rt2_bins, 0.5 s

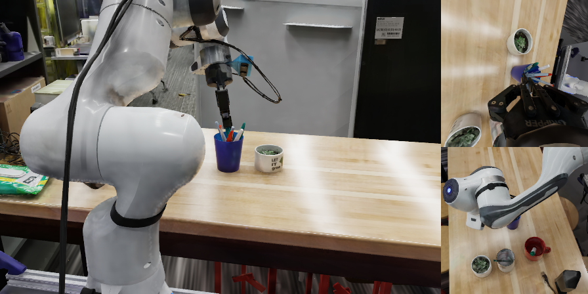R 617 -70 119, -44 -23 -87, -87 -12 48, 14. Camera -527 -234 529, 91 14 -38, 16 -99 0

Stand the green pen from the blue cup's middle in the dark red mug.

0 128 128 128 128 128 127 254
